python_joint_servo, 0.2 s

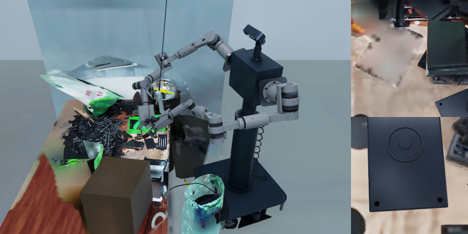R joints -45 68 57 -66 80 69 -56, 557 -139 37, 7 52 -85, 99 -12 1, 75. L joints 1 85 2 -83 -33 59 -93, 607 -34 157, 69 -32 -65, -42 -91 -1, 79. Camera 946 1414 1274, -28 -78 -56, -94 34 0
right.servo_j([-0.782, 1.182, 1.002, -1.154, 1.392, 1.199, -0.977])
right.gripper.move(0.075)
left.servo_j([0.024, 1.491, 0.037, -1.443, -0.583, 1.033, -1.615])
left.gripper.move(0.079)

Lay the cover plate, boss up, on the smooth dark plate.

right.servo_j([-0.784, 1.186, 1.002, -1.147, 1.391, 1.197, -0.983])
right.gripper.move(0.070)
left.servo_j([0.028, 1.496, 0.039, -1.442, -0.590, 1.030, -1.612])
left.gripper.move(0.081)
